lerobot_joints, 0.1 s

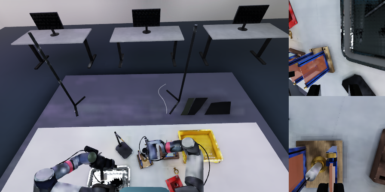R joints -99 -41 92 -102 -57 62 -11, 375 -20 144, 29 10 -95, 31 -95 0, 3. L joints -9 105 -20 -123 125 39 -98, 240 244 210, 1 -57 -82, 0 82 -57, 29. Camera -84 -27 1337, 69 3 -73, 1 -100 -3
{"right_j1.pos": -98.9, "right_j2.pos": -41.5, "right_j3.pos": 91.9, "right_j4.pos": -101.9, "right_j5.pos": -57.4, "right_j6.pos": 62.3, "right_j7.pos": -10.8, "right_grip.pos": 6, "left_j1.pos": -9.1, "left_j2.pos": 105.3, "left_j3.pos": -20.0, "left_j4.pos": -123.0, "left_j5.pos": 125.3, "left_j6.pos": 39.1, "left_j7.pos": -97.5, "left_grip.pos": 64}

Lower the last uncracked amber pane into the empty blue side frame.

{"right_j1.pos": -98.6, "right_j2.pos": -41.1, "right_j3.pos": 92.0, "right_j4.pos": -101.4, "right_j5.pos": -57.1, "right_j6.pos": 62.1, "right_j7.pos": -10.8, "right_grip.pos": 0, "left_j1.pos": -9.1, "left_j2.pos": 105.3, "left_j3.pos": -20.0, "left_j4.pos": -123.0, "left_j5.pos": 125.3, "left_j6.pos": 39.1, "left_j7.pos": -97.5, "left_grip.pos": 65}
